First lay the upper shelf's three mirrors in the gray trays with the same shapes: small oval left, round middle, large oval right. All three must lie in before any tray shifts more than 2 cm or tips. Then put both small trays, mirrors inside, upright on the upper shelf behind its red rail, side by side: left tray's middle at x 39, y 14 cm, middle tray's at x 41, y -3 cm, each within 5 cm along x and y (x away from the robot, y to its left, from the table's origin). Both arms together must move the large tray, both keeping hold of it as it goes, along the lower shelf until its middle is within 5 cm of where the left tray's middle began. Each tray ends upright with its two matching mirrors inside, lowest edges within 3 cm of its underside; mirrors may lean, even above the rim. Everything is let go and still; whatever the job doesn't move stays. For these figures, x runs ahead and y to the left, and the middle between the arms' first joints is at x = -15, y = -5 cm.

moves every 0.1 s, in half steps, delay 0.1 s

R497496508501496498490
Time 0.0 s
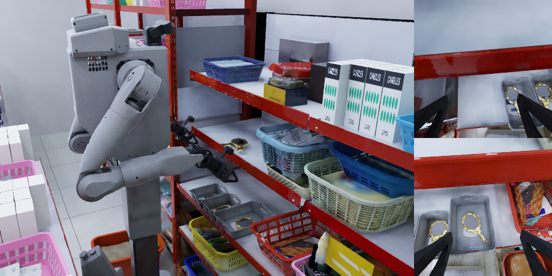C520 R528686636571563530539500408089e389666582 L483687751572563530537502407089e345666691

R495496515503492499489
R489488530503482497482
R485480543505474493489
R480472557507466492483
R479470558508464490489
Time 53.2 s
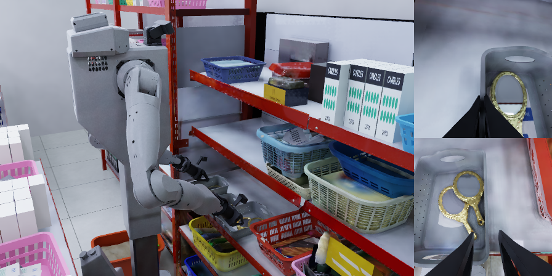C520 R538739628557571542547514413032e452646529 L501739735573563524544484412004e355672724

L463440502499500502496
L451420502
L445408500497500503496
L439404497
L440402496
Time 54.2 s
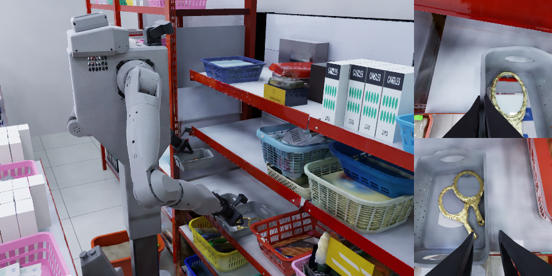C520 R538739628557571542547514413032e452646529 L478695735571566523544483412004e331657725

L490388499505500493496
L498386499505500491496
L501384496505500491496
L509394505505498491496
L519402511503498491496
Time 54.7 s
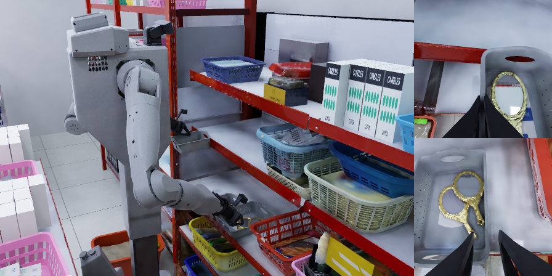C520 R538739628557571542547514413032e452646529 L477668735575561526543485411004e331656724

L541424527503496492496
L558438540503494492496
L568460548502494494496
L570476553501494496496
L569486552501492496496
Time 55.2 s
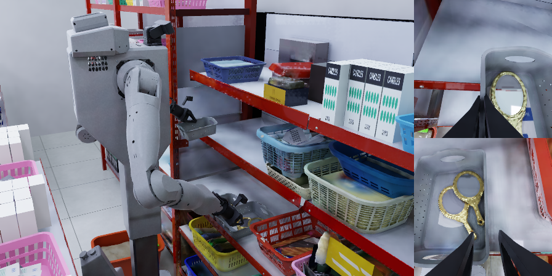C520 R538739628557571542547514413032e452646529 L489655743576558529545484412004e347668724

L567488549501492496496e592540527
L566488547499494497496e588532533
L567486549501496498496
L567486551503494497496
L565490549501494498496
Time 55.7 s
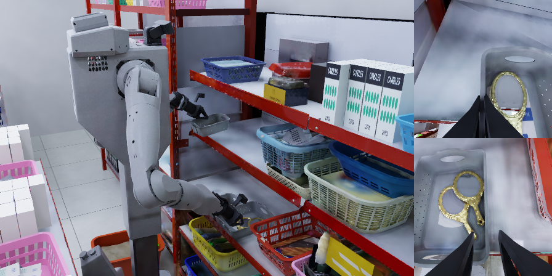C520 R538739628557571542547514413032e452646529 L504654755575557534550485415004e368676730

L563494544
L565502544501496498496e565504544
L564510546e555498554
L547510536
L539522527499498502496
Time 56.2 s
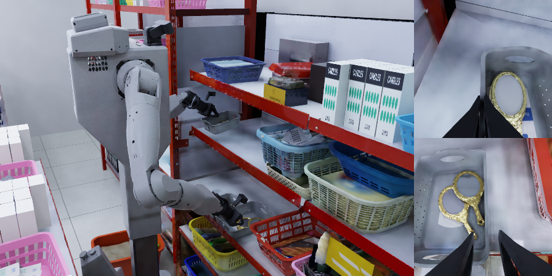C520 R538739628557571542547514413032e452646529 L518656765574557536552485416004e382677737

L541534521497500503496
L536544519494500504496e516490540
L524546515495500507496e506488543
L509534510497502508496
L504524512498500506496
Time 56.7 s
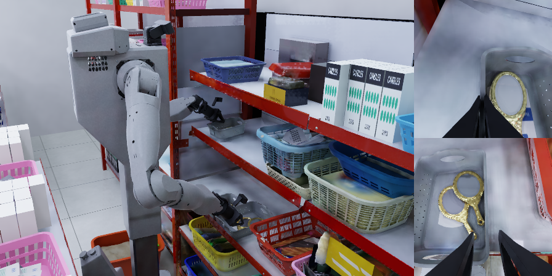C520 R538739628557571542547514413032e452646529 L524665767572562532552484416004e386676743

L503516503
L501512503499500504496e496490528
L502506501499500502523e496490528
L502500505500500500523
L500498511502498501518
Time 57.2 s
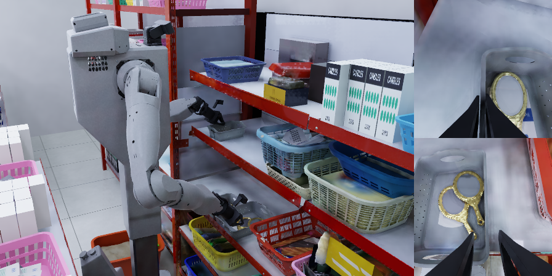C520 R538739628557571542547514413032e452646529 L524668768570564532552484416024e385675747

hold
hold
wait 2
L494482500
L487462500
L477442494506498489500e478490520
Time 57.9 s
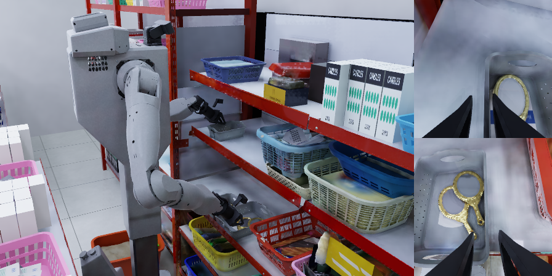C520 R538739628557571542547514413032e452646529 L523666768570564532553485416026e385674747

L470430489510498483500e457482525
L474456495508500488500
L486494497
L497508503
L497504501
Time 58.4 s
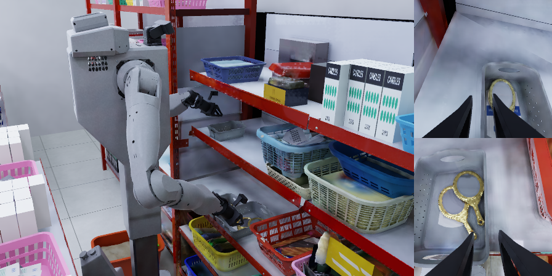C520 R538739628557571542547514413032e452646529 L519655767575556535552484416026e381672750

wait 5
L489502494501502503500
L479502488502506505500
L456504476502514511506
L440504466504520514506
L454504473503514510500e446458555
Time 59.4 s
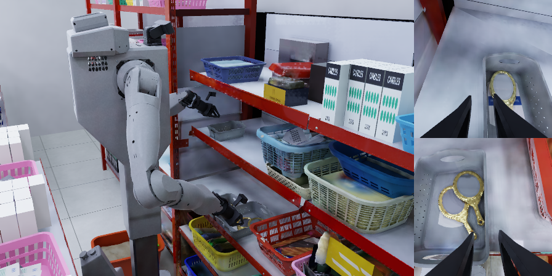C520 R538739628557571542547514413032e452646529 L512655763574560531547488412031e375669753

L453508471502516511500e445446570
L443508469504520514500
L435502468505520515500
L439524451502524518500e441426570
L446536443498526516500e449414584
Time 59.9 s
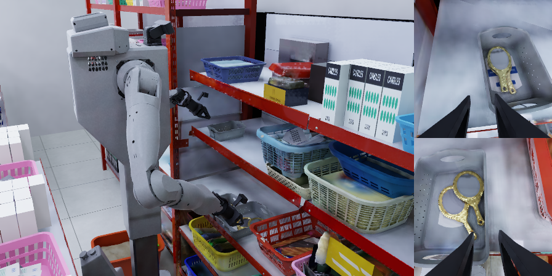C520 R538739628557571542547514413032e452646529 L501656757572566523536493407031e363659764

L447532451503526516500e456402593
L451542453502526518500e466408583
L457554442500528517500e481420572
L463558442497526516500e492434559
L474556459500518513500
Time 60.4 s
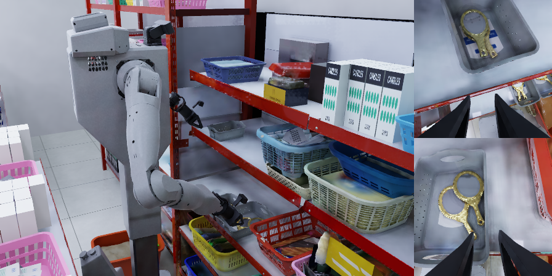C520 R538739628557571542547514413032e452646529 L491667743566574507516494402031e355644778

L482556466499512508500
L486562463497512508500e510486519
L487564466497508508500e511490517
L490562475500506506500
L496560482501504504500
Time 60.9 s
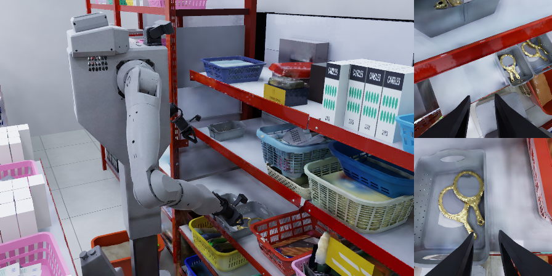C520 R538739628557571542547514413032e452646529 L485683732560580497505493400031e355639783

L495538483
L493542478497502503500
L495552477499500504500e508512494
L490568469498502506500e510518489
L496542482
